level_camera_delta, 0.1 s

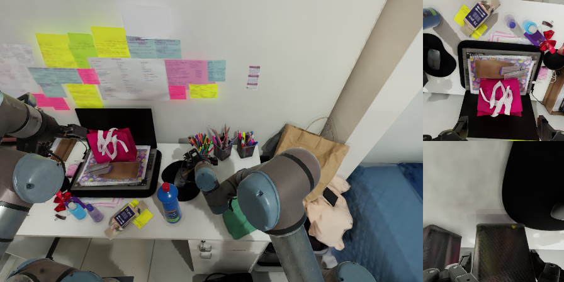R -33 886 670, -9 60 79, -99 -1 -11, 76. L -426 514 458, -3 87 50, -100 1 -8, 88. Camera 947, 2 75 66, 100 -2 0

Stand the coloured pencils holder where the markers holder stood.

R499513536500504500460 L500500500500500500501
